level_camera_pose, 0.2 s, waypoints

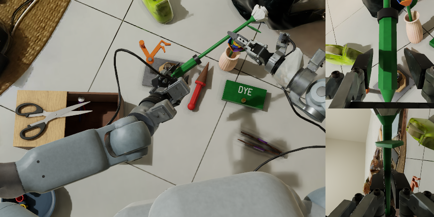R 183 1124 392, -76 19 62, 28 96 4, 9. L 52 1162 300, 43 59 69, 60 38 -70, 41. Camera 1435, 0 99 17, 100 0 0
R546781348424519562528596504009 L513790325543559569560538430041

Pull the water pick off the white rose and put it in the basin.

R546781348424519562528596504000 L513791325543559569560539430042
